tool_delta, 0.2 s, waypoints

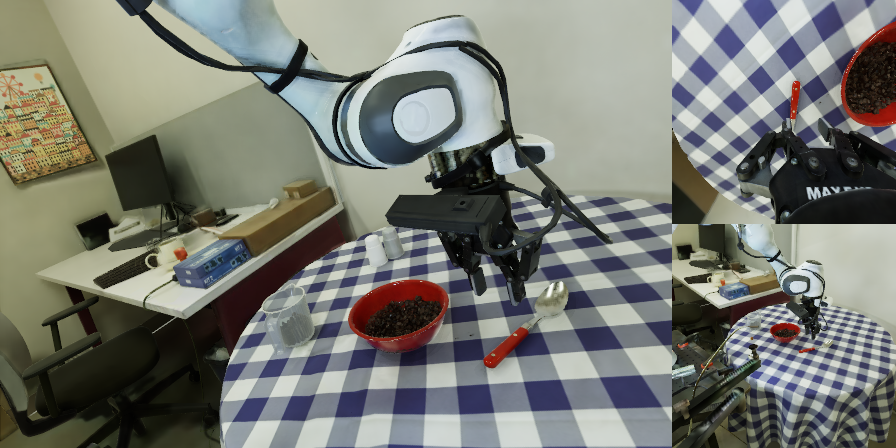R 133 301 450, 1 100 2, -60 -1 80, 45. Camera 382, -10 30 95, 95 31 0

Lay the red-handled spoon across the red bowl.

R495491509501502507499
